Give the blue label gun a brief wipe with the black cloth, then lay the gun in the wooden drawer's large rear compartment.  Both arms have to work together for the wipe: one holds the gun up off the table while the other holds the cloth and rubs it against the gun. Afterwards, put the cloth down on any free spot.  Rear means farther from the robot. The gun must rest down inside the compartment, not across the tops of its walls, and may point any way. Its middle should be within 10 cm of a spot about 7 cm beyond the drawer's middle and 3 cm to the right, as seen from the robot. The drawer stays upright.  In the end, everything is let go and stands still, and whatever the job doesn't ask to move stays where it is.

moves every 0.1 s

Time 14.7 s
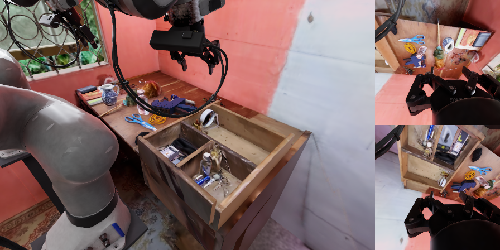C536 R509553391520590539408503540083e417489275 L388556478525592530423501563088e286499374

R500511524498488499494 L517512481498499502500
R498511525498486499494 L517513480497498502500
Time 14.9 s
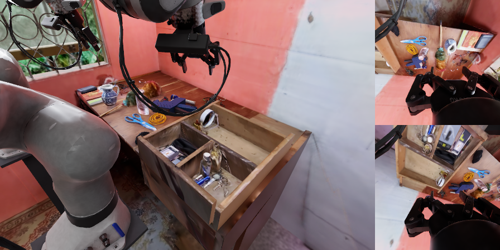C536 R509555394519590539406505534082e420487277 L390557476524593529422501563088e286499375

R497511523498489500495 L517512481497498502500
R499512525498489500500 L517512482497498502495
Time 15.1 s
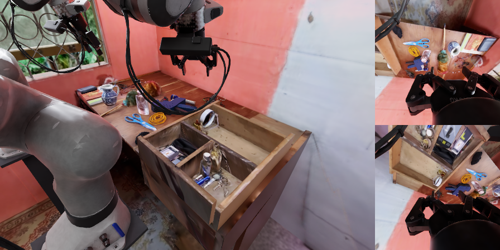C536 R508558400515591539403505523076e427483281 L395560471522594527421501562087e287497377

R499512525497486499500 L519512480497498502495
R497511523498488500500 L517512480498498502500
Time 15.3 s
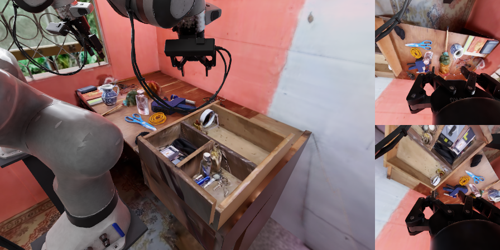C536 R507561405511592538401507514076e431481284 L398563466520595525420501561083e289495378

R500512525498488500494 L517511482497498502500
R498512525498486499494 L518513481496498502500
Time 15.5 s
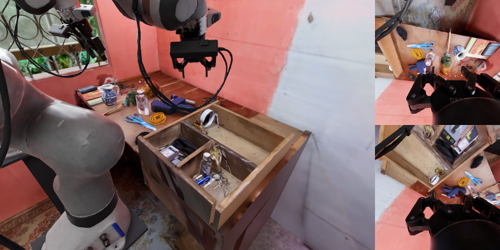C536 R507563410508592538400507504073e436479289 L401565463519596523420501560083e290493380

R498511523498489500495 L518512481497499502500
R500512525498489499500 L518511482498498502500
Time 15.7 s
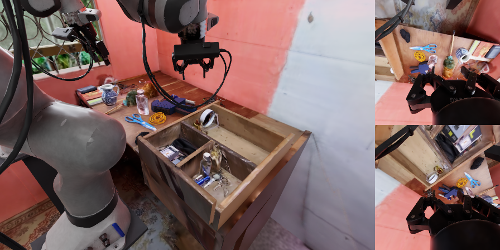C536 R506566415506593537400508496070e440477294 L405568459517596522419501559083e293490382

R499512526498486499500 L517513480497498502500
R497511523498489500500 L517513480497498502500
